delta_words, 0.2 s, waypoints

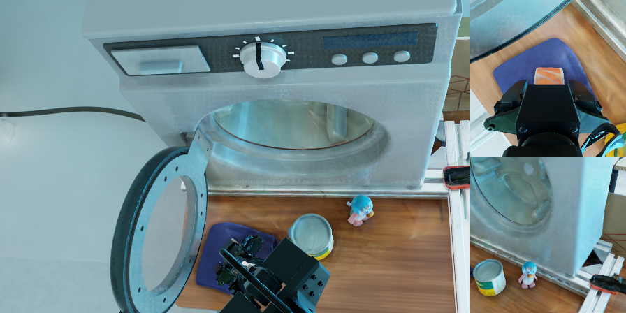R -216 902 205, -38 85 37, 70 1 71, 49. Camera 939, -22 90 38, 97 23 0

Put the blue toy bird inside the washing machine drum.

R right 5 up 11 near 5 tipaway 0 open 1
